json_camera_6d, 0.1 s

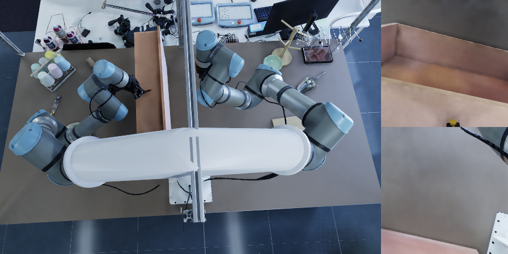R 59 -218 1204, 1 31 95, 30 91 -30, 48. L -250 -183 1315, 34 18 92, -32 -90 29, 6. Camera 1633, 0 -31 -95
{"right": {"position": [0.059, -0.218, 1.204], "rotation": [0.954, -0.288, 0.081, 0.299, 0.906, -0.300], "gripper": 0.048}, "left": {"position": [-0.250, -0.183, 1.315], "rotation": [-0.882, 0.400, 0.251, -0.325, -0.899, 0.292], "gripper": 0.006}}

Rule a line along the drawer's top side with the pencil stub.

{"right": {"position": [0.059, -0.218, 1.204], "rotation": [0.954, -0.288, 0.080, 0.299, 0.906, -0.301], "gripper": 0.048}, "left": {"position": [-0.249, -0.189, 1.294], "rotation": [-0.881, 0.399, 0.254, -0.323, -0.900, 0.293], "gripper": 0.000}}
